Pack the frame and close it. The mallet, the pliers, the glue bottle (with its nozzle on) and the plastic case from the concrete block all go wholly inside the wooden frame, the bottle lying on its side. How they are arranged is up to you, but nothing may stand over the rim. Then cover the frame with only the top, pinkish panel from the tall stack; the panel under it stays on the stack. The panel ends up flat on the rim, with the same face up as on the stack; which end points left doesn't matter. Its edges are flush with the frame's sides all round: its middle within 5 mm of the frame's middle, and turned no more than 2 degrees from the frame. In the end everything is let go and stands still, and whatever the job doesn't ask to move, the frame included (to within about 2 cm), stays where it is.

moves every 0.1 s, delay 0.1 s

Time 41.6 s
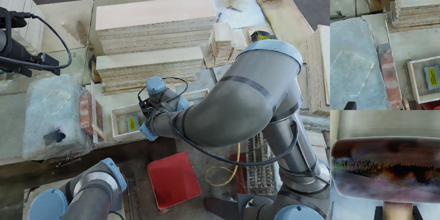C565 R491730346500600500461500592033 L405614334499597526600500503087

R500500500500500500511
hold
hold
hold
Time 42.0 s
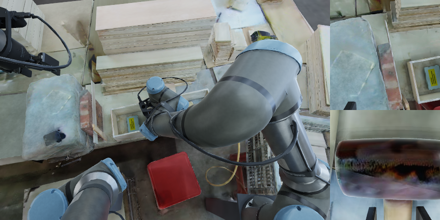C565 R491730346500600500461500592044 L405614334499597526600500503087

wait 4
R500494500
R500488500
R500483500
R499482500
R499486500
R499486500
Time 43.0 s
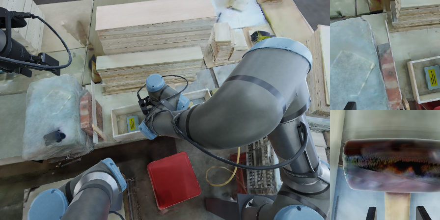C565 R491725346500600500461500592044 L405614334499597526600500503087

R500485500
R500482500
R500482500
R500486500
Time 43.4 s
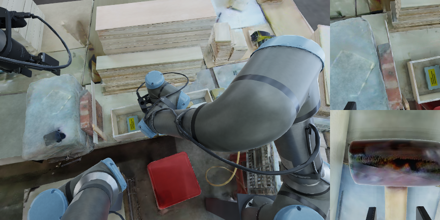C565 R491719346500600500461500592044 L405614334499597526600500503087

R499486500500500500514
R499485500500500500514
R499482500500500500514
R499485501
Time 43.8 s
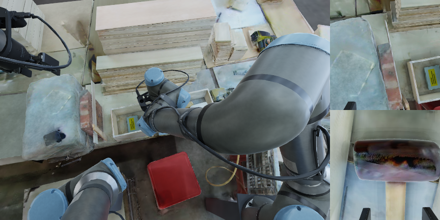C565 R491714346500600499461501592058 L405614334499597526600500503087

R499487501501507500500
R499487501501514500500
R499485500500520500500
R499485500500520500500
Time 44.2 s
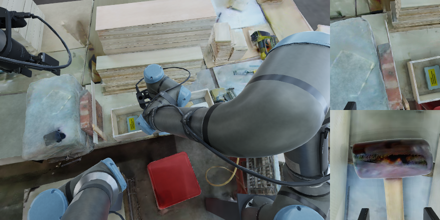C565 R491710346501600500471500596058 L405614334499597526600500503087

R499484500500520501500
R500484501501520500500
R500490500500513500500
R499495500500505500500
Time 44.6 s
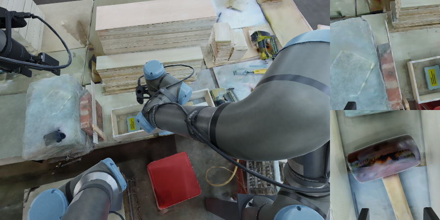C565 R491705346500600500495500600058 L405614334499597526600500503087

R498499500
R499499501
hold
hold
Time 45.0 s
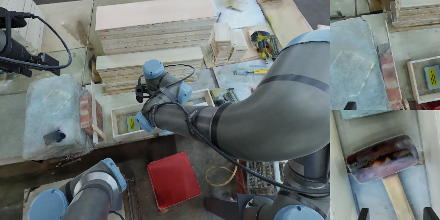C565 R491705346500600500497500600058 L405614334499597526600500503087

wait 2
R505499504500501500500
R520501514500504500500
R543503529500507500500
R568505542500510500500
R592507549500513500500
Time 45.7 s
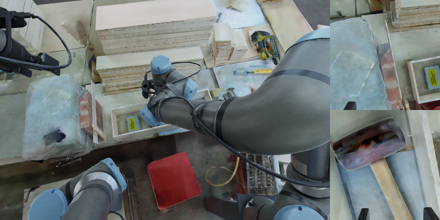C565 R504705355500600500504500600058 L405614334499597526600500503087

R613509551500515500500
R631510548500517500500
R645510539500519500500
R655511526500520500500
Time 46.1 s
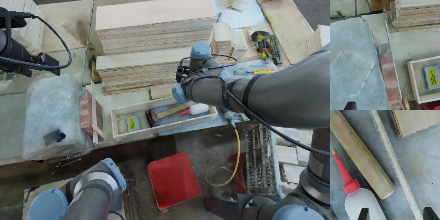C565 R549708372500600500525500597058 L405614334499597526600500503087

R601507512500513500500
R602508503500513499500
R615508494500515499500
R603507493500513499500
